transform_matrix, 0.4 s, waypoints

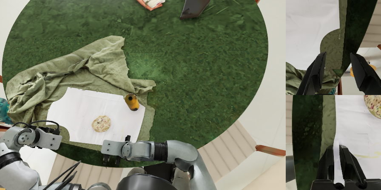R 136 189 15, -3 59 -81, 100 3 -1, 9. L 122 445 86, 6 -1 -100, -100 3 -6, 40. Camera 150 10 712, 33 16 -93, 20 -98 -9
right matrix: -0.015 1.000 -0.026 0.136 0.808 0.027 0.588 0.189 0.588 -0.012 -0.809 0.015; gripper: 0.009
left matrix: -0.034 -0.998 0.057 0.122 -0.999 0.033 -0.006 0.445 0.004 -0.057 -0.998 0.086; gripper: 0.040

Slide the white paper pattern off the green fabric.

right matrix: -0.003 1.000 -0.028 0.171 0.799 0.019 0.600 0.166 0.601 -0.020 -0.799 0.026; gripper: 0.000
left matrix: -0.033 -0.998 0.045 0.122 -0.999 0.033 -0.005 0.445 0.003 -0.045 -0.999 0.086; gripper: 0.041
